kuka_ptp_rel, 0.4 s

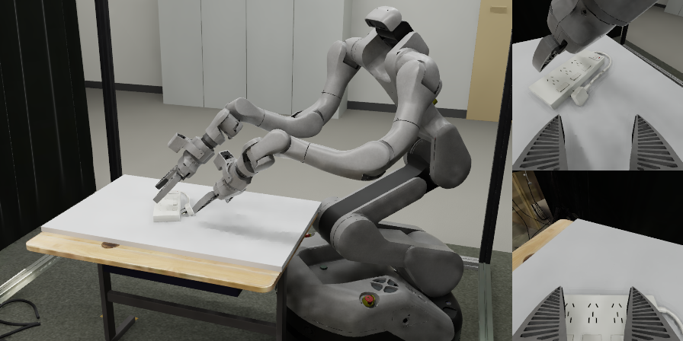R joints -23 12 -1 -87 17 -66 -38, 735 -182 65, 69 -17 -71, -25 -97 0, 109. L joints 15 26 40 -92 -7 48 -51, 583 -62 47, 25 -66 -71, -94 -35 0, 119. Camera 1063 1685 826, -32 -88 -34, -94 34 0

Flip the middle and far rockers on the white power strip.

R: PTP_REL {A1 3.01, A2 -2.83, A3 -0.96, A4 12.36, A5 -0.21, A6 9.26, A7 3.88}
R: GRIP(110.0)
L: GRIP(118.9)
